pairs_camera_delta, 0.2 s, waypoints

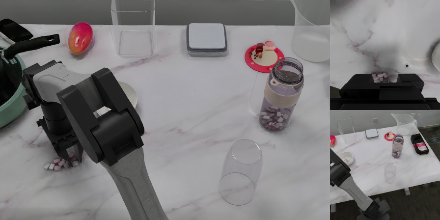R -213 119 1083, 0 62 78, 85 -41 33, 20. Camera 941, 0 -62 -79

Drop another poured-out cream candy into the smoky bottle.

position x=+3 y=+4 z=+0 rotation rx=-0.3 ry=+0.0 rz=-0.3 grip=+1
